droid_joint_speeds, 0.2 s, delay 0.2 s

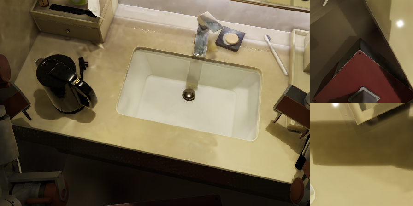R joints 124 -85 -72 -105 -10 140 19, 383 -425 52, -3 0 -100, -69 -72 1, 84. L joints -118 -101 90 -104 13 133 -37, 469 426 57, -2 0 -100, 65 -76 -1, 84. Camera 65 30 947, 44 -4 -90, -10 -100 0

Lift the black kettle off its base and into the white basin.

[0.00, 0.00, 0.00, 0.00, 0.00, 0.00, 0.00, 0.00, -0.16, 0.03, 0.26, -0.34, -0.13, 0.27, 0.37, 0.00]
